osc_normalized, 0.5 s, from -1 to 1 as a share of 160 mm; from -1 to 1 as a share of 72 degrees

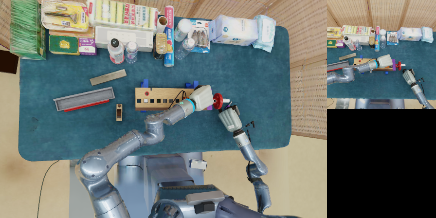R 381 -280 41, 37 -34 -87, 67 74 -1, 86, tips -24 78 136, -35 147 142, -40 78 98, -55 78 85, -68 79 71. L 421 -57 157, 1 -7 -100, 30 -95 7, 0, tips -9 101 103, 11 107 141, 17 79 86, 33 80 75, 51 81 71. Camera 352 246 948, 4 -20 -98, -1 -98 20

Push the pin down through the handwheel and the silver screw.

[0.037, -0.030, -0.136, -0.004, -0.003, -0.014, 0.50, 0.043, 0.114, -0.122, -0.001, -0.174, -0.013, 0.000, 0.000, 0.000, 0.000, 0.000, 0.000, 0.000, 0.000, 0.000, 0.000, 0.000, 0.001, 0.000, 0.000, 0.000, 1.00, 0.000, 0.000, 0.000, 0.000, 0.000, 0.000, 0.000, 0.000, 0.000, 0.000, 0.000, 0.000, 0.000, 0.000, 0.000]
